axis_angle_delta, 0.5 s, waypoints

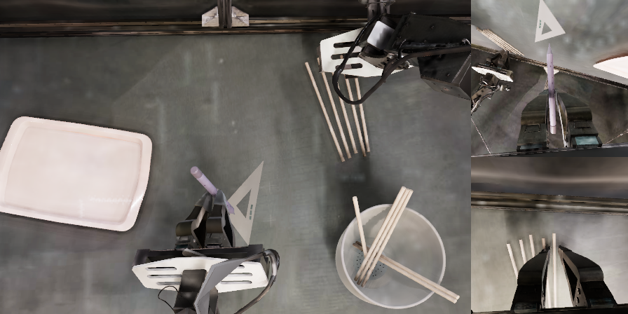R 352 -202 14, 36 4 -93, 9 -100 -1, 9. L 120 13 107, 86 -14 -49, -2 95 -31, 8. Camera -7 -13 703, 29 0 -96, -1 -100 0

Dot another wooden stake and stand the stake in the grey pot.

right position: -0.2 -0.1 -0.1; rotation: -0.71 0.20 -0.67 0.7; gripper: 0.0
left position: 0.0 0.0 0.0; gripper: 0.0
